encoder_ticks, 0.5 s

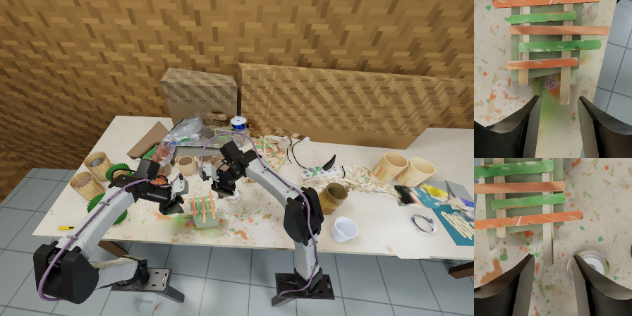R joints 39 113 104 -57 -35 -54, 302 30 174, -11 65 -75, 98 17 1, 38. L joints -10 72 60 -58 43 59, 229 172 182, 13 -72 -68, -98 -20 2, 38. Camera -126 -51 903, 65 1 -76, 3 -100 1
2489,3338,3229,1399,1649,1437,38,1931,2864,2732,1392,2539,2723,38

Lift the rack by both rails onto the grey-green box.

2469,3329,3287,1306,1637,1417,38,1966,2865,2782,1288,2565,2798,38
